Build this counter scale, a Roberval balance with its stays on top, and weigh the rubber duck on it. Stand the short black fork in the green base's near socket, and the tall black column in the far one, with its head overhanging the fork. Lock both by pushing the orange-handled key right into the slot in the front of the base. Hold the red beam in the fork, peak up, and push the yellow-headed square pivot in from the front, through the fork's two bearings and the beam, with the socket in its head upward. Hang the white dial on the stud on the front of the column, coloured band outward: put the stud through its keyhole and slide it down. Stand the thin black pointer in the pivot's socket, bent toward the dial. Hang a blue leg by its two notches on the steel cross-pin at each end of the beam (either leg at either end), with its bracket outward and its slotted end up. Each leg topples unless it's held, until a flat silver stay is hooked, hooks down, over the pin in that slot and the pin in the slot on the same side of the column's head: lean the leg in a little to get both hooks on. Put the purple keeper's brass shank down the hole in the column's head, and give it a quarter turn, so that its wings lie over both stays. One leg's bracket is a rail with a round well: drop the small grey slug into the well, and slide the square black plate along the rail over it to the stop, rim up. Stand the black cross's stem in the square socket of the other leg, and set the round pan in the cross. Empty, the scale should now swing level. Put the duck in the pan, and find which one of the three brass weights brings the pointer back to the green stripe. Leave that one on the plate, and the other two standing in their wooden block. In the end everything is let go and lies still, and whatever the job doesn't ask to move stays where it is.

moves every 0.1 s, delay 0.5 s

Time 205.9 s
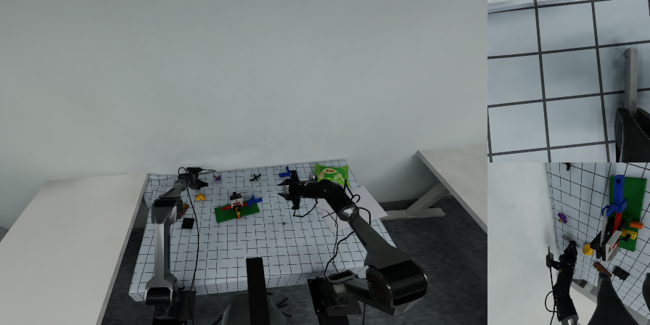C549 R532667358449572548502557418028 L425741417503591542600501491005

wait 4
R503500498502498496500 L504488501501502500497
R505499497504495493500 L509476501502503500497
R507499495507492490500 L518466503503506500497
R508500494508490489500 L525460503504509500497
R506501494506491491500 L523468501503508501497
R507504494505491490500 L526469500504509500497
R508505493505491489500 L528468500504509500497
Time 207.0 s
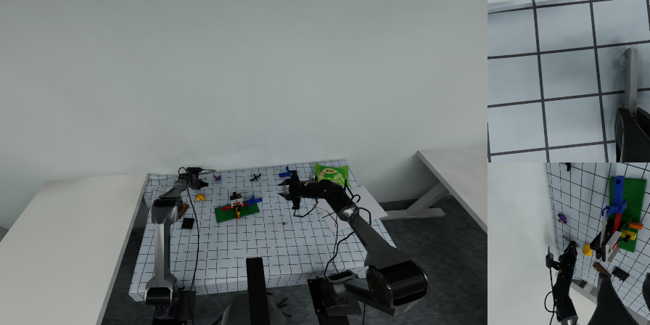C549 R533667358450572549504558419028 L426739418503590543600501491005

R509505492505491488500 L530466500505511500497
R510505492505491488500 L534468497504512500497
R510506492505490488500 L536468495504512500497
R510506491505490488500 L537469494504512500497
